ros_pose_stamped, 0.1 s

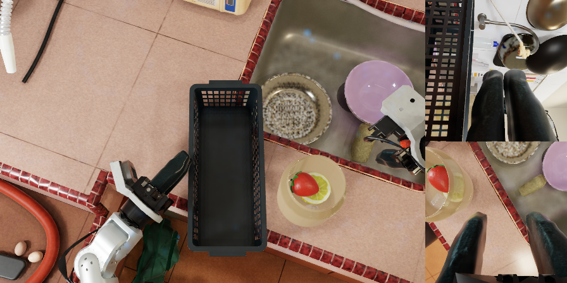R 323 -268 170, 29 23 -93, 63 -77 0, 32. L 318 55 108, 75 -65 14, -2 19 98, 0. Camera 76 5 922, 32 1 -95, 2 -100 0
right_pose: {position: {x: 0.3231, y: -0.2676, z: 0.1698}, orientation: {x: -0.924, y: -0.331, z: -0.179, w: 0.062}}
right_gripper: {position: 0.0319}
left_pose: {position: {x: 0.3181, y: 0.0553, z: 0.1084}, orientation: {x: 0.577, y: 0.309, z: 0.269, w: 0.706}}
left_gripper: {position: 0.0000}

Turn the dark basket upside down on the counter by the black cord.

right_pose: {position: {x: 0.3319, y: -0.2772, z: 0.1736}, orientation: {x: -0.921, y: -0.322, z: -0.206, w: 0.074}}
left_pose: {position: {x: 0.3203, y: 0.0497, z: 0.0757}, orientation: {x: 0.647, y: 0.296, z: 0.285, w: 0.642}}
